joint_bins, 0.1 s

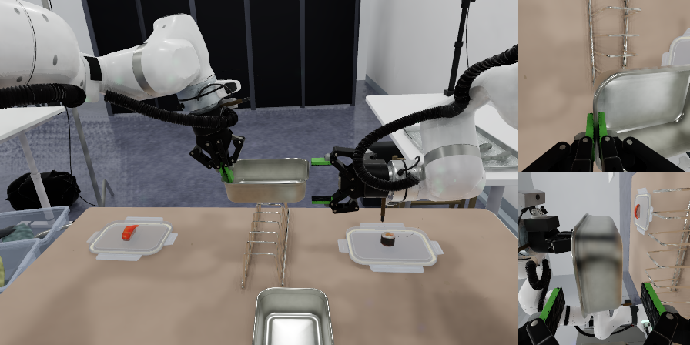R joints -13 22 18 -116 90 101 -45, 589 -125 194, 7 100 -2, -1 -2 -100, 90. L joints -29 21 4 -84 -14 111 -14, 607 64 204, -3 -23 -97, -8 -97 23, 6. Camera -138 -65 557, 90 7 -42, 5 -100 -5

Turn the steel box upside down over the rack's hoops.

129 128 129 128 129 129 128 254 128 128 128 128 128 128 128 0
